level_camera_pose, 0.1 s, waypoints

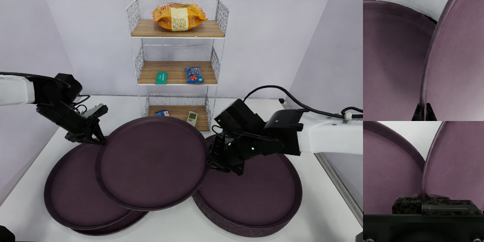R 88 451 321, -44 85 28, -83 -51 23, 6. L -251 447 401, 51 85 8, 84 -49 -23, 6. Camera 589, 1 66 75, 100 -1 0
R522613330456585528417449523006 L437612350551585508584451477006

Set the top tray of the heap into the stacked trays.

R535610330455584530418447523000 L451609349553584507583449476000
